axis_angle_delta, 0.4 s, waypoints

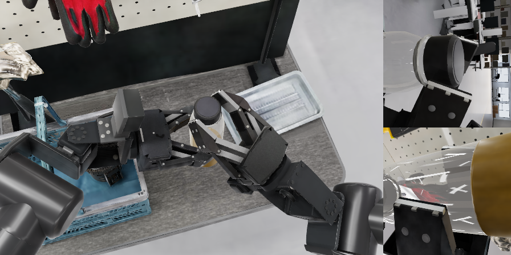R 416 -42 384, 68 56 47, -63 78 0, 51. L 423 -48 290, -4 -97 -24, -100 5 -2, 54. Camera 149 59 921, 42 -12 -90, -27 -96 0

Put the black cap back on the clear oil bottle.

right position: 0.1 -0.1 -0.2; rotation: -0.06 -0.04 -1.00 0.5; gripper: 5.6
left position: 0.0 0.0 0.0; gripper: 1.2
